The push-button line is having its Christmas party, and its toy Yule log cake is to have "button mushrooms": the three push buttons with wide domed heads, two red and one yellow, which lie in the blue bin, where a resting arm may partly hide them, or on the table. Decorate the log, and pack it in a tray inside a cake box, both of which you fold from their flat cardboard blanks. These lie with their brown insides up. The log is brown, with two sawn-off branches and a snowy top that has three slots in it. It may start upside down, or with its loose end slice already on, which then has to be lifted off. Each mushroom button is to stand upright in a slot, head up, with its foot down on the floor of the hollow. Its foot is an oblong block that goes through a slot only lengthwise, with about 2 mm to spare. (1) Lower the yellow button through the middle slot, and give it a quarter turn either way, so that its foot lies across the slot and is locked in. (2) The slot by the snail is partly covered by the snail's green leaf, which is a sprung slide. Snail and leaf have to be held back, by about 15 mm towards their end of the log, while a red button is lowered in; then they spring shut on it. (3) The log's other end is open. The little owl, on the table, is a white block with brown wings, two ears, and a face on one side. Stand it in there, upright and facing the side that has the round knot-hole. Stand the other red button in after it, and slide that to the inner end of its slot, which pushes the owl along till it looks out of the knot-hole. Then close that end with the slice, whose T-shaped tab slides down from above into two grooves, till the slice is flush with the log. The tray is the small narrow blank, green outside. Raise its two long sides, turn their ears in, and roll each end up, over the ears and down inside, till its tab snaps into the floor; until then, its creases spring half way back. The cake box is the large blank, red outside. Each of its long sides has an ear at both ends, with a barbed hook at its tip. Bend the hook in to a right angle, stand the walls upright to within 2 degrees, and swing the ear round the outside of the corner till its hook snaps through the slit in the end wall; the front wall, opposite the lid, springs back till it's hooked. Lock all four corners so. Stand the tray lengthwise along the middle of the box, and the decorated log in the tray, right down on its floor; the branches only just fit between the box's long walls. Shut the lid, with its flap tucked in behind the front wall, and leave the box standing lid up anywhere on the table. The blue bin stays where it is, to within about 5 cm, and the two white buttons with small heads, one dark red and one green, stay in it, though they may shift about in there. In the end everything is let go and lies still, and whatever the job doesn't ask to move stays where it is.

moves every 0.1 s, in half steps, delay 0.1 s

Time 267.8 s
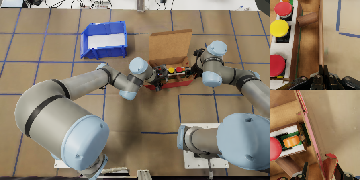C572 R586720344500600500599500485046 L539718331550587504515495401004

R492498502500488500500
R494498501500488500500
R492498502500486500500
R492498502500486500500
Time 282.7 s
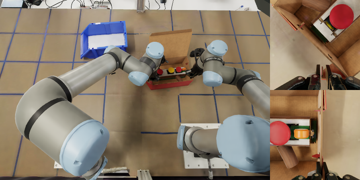C572 R586719344500600500599500515006 L518715338500600498584499446012

L512476489501402502513
L512482489501394502516
L514484488503390501513
L514486488503388501516
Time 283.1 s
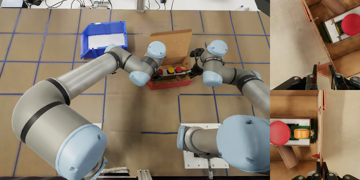C572 R586719344500600500599500515006 L519713337500600499599500484025

L514486488503388501513
L512486489503394501514
L512488489503402501511
L510488490502416499511
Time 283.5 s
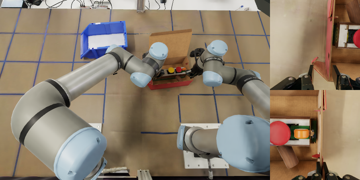C572 R586719344500600500599500515006 L521712335500600499596500529038

L510490493500428500507
L506492494500446500506
L504492495500460500500
L504494498500474500500
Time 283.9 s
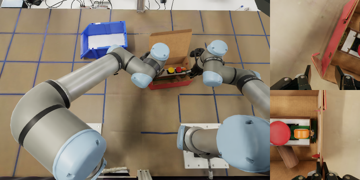C572 R586719344500600500599500515006 L522711334500600500584501554046

L504494498502486499500
L502496499502492499500
L502496499
hold
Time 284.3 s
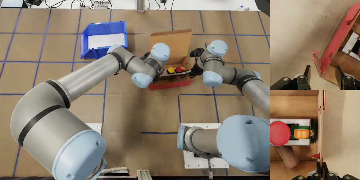C572 R586719344500600500599500515006 L522711334500600500581500559046

hold
hold
hold
hold
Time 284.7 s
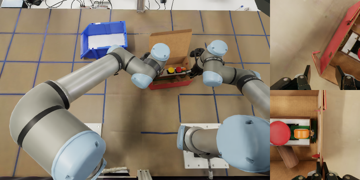C572 R586719344500600500599500515006 L522710334500600500580500560046

hold
L500512500
L500524500
L501542502
L500558500498502501500
L500556500
L500550500
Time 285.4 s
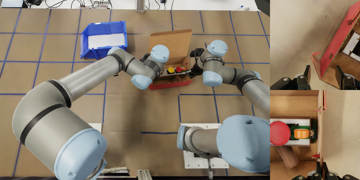C572 R586719344500600500599500515006 L522715334500600500580500560046

L498536501
L498524501
L498514501
L498508501
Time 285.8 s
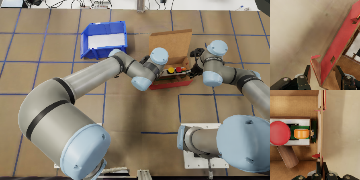C572 R586719344500600500599500515006 L522719334500600500581500559046

L500506500
hold
hold
hold
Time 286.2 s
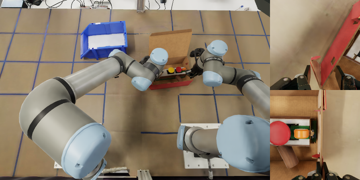C572 R586719344500600500599500515006 L522719334500600500581500559046

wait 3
L504498503500510500500
L506498506500516500500
L509498509500522500500
L509498509500524500500
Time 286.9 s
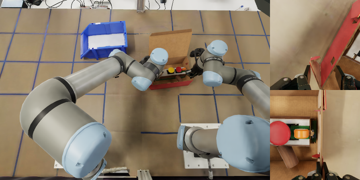C572 R586719344500600500599500515006 L522719335500600500583500556046

L509498509500524500500
L510498506500522500500
L510498506502520499500
L510498506502518499500
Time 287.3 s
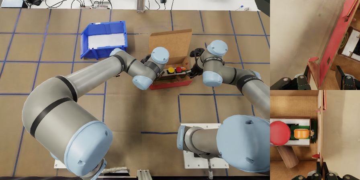C572 R586719344500600500599500515006 L523719336500600500588500548046

L510498506502518499500
L510498506500516500500
L509500504500514500500
L508500502500512500500
